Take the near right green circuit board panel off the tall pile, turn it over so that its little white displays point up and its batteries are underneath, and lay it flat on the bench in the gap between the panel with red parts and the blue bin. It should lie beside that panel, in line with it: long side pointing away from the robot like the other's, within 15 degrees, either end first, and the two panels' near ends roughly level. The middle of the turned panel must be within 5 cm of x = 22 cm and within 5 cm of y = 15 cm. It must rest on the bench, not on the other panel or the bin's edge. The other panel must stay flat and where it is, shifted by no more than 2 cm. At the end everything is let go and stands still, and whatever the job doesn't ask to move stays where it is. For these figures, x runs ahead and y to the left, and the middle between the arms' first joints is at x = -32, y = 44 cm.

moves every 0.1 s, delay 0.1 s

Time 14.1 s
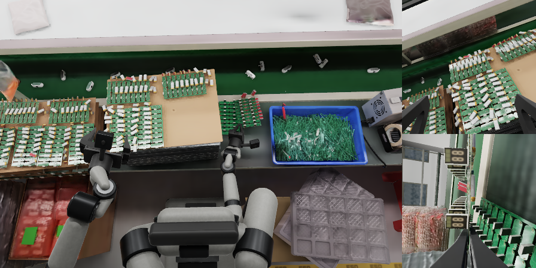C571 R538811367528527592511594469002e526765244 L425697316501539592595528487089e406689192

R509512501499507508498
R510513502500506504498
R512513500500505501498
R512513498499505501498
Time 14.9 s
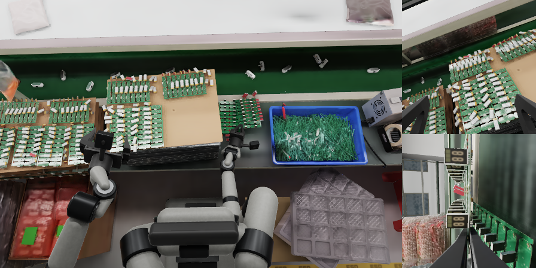C571 R540817368532529590502595469003e525765248 L425697316501539592595528487089e406689192

R511510495498503501497
R512512495498503501497
R513512495497504501497
R513512494497504501497
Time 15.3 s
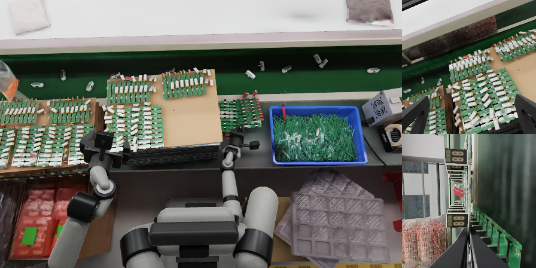C571 R541817369533528590501595470003e525765249 L425697316501539592595528487089e406689192

R512512494497504501497
R511511493497504501497
R510510493497504501497
R510510493497503501497
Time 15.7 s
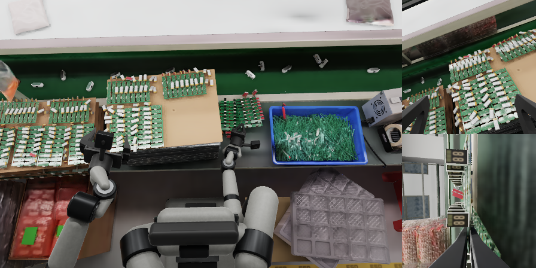C571 R542818369533528590501595470003e526765250 L425697316501539592595528487089e406689192

R510510492498503501497
R509510493498503501497
R508508493498503500497
R506508494497503500497
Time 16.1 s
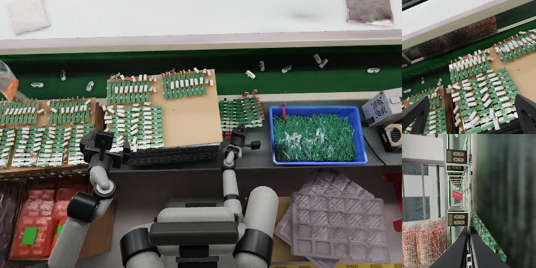C571 R543818369534528590500595470004e525765250 L425697316501539592595528487089e406689192

R506507494498502500497
R504505496
R503504496
R502504497
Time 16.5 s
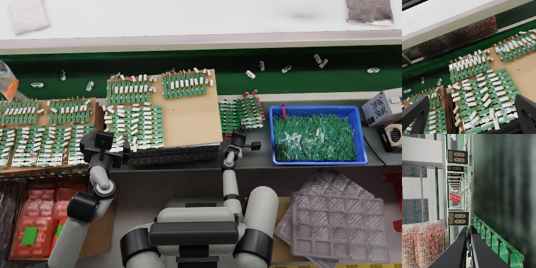C571 R544819368535529589500595469004e525765250 L425697316501539592595528487089e406689192

R502503497
R502504497
R501503497
R501503497
R501503497
R501503498
R501503498
R501502498
R501502498
R500502499
R500502499
R500502498
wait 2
R500497499505500500495
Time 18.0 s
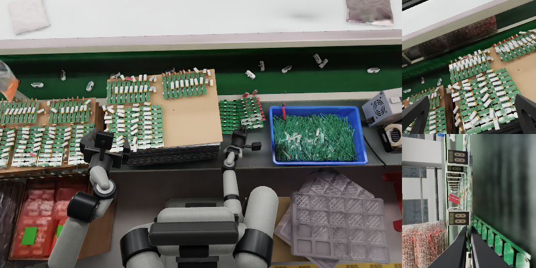C571 R545820368536530589500595468005e525765249 L425697316501539592595528487089e406689192

R501493499511500501495
R501489500511500500496
R495485507508499500500e502500499 Le500500500
R494478511508499500500
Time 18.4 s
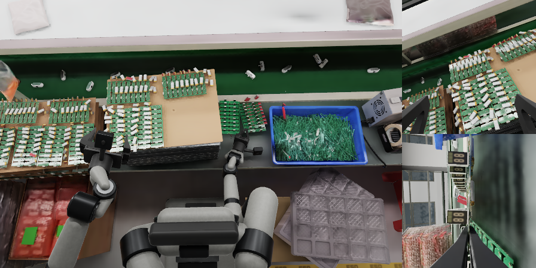C571 R547822364538524589499597474002e525765247 L425697316501539592595528487089e406689192

R498477509507502498500
R497479510507502498498e501500503 Le500500500
R496478511507502498498
R495480512504502497498
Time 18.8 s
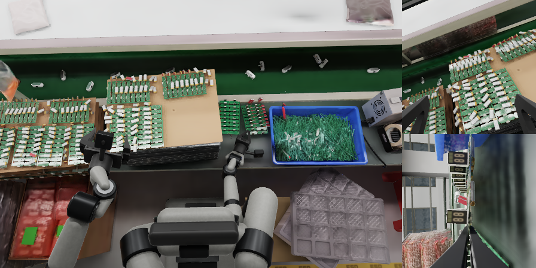C571 R550822362542523588499597476002e526765246 L425697316501539592595528487089e406689192

R495480514504501498498e500499508 Le500500500
R493481516503501498498
R492482518502500498498
R494485518500500499498
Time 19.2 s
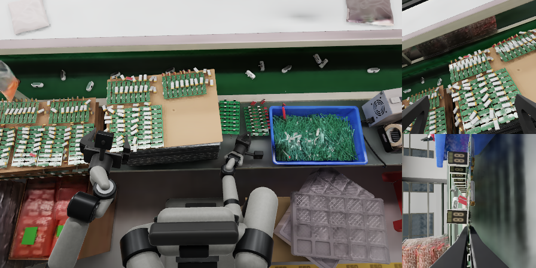C571 R551822360547524585500596473002e526765247 L425697316501539592595528487089e406689192

R492486517
R491487517502498500498
R491489516501498500498
R490491516500498500498
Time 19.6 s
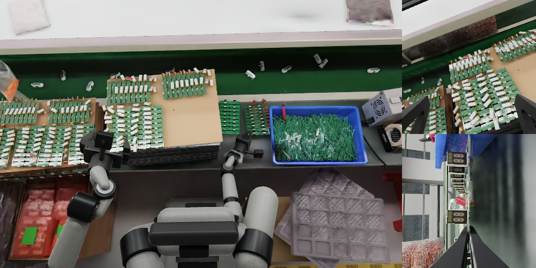C571 R552822361549526583501595469003e526765249 L425697316501539592595528487089e406689192

R490490515
R490491514500497501497
R490492515500497501497
R490492514
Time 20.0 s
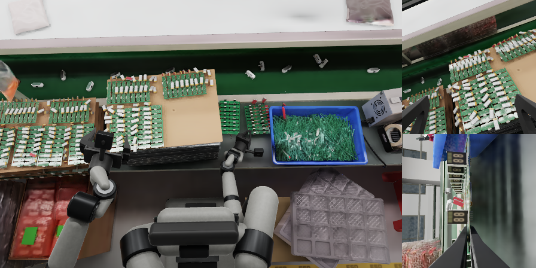C571 R552823362549529582501594467003e526765250 L425697316501539592595528487089e406689192

R489491513502497501497
R489490513502497501497
R489491512502498501497
R489490512502497501497
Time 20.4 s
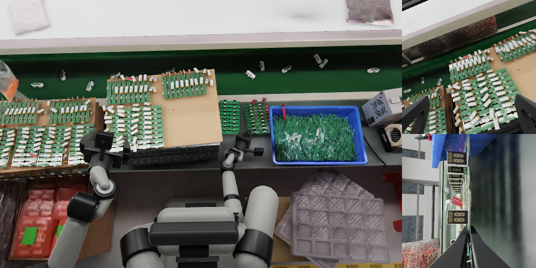C571 R552823363549529582501594466003e526765251 L425697316501539592595528487089e406689192

R490490512502497501497
R489490512502498501497
R489490512503497501497
R489490513503497501497
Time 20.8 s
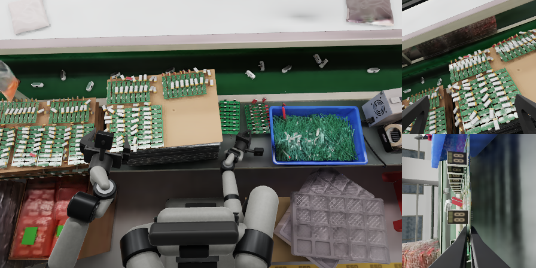C571 R552823363549530582501594465004e526765251 L425697316501539592595528487089e406689192

R489490513503497501497
R489490512503497501497
R489490512503498501497
R489490512503498501497
R492491511502498500497
R492492510502498500497
R492493508
R492494507
R493495507
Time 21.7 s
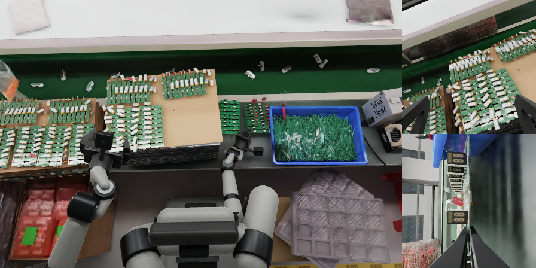C571 R552822364549529582501594466003e526765251 L425697316501539592595528487089e406689192

R495496505
R497498502
hold
R500498501
